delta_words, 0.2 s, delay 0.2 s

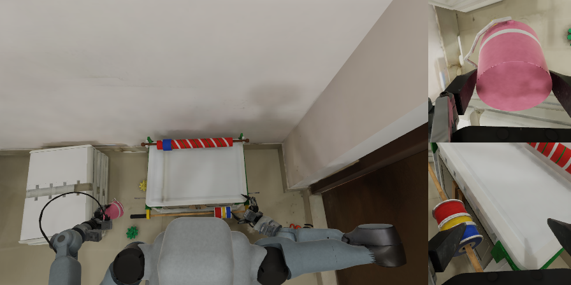R 127 1217 167, -65 48 59, 48 -33 81, 100. L -509 1277 126, 15 87 47, -5 49 -87, 80. Camera 1568, 1 93 37, 100 -2 0

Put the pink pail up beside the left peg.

R left 40 up 22 away 26 tipnear 5 ccw 1 tipleft 6 open 1 L right 11 up 32 away 23 tipaway 3 ccw 4 tipright 7 close 41
